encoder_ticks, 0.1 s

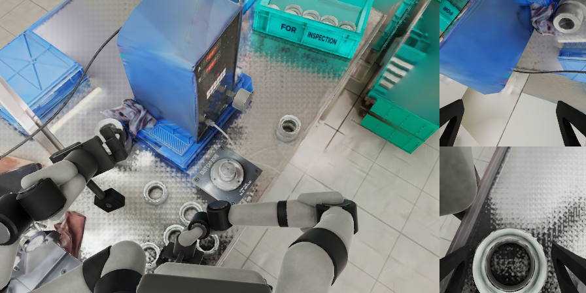R joints -44 23 -94 -110 -10 -4 -68, 72 97 37, -70 16 -70, 21 98 1, 80. L joints 41 74 126 -140 31 -35 -91, 281 238 446, 78 -4 -62, -29 86 -42, 89. Camera -38 -20 1115, 44 3 -90, 7 -100 1
1549,2309,982,802,1937,2004,1269,80,2510,2886,3477,461,2405,1644,1017,89

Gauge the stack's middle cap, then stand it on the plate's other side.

1504,2335,998,745,1973,2027,1250,90,2510,2886,3477,461,2405,1644,1017,89
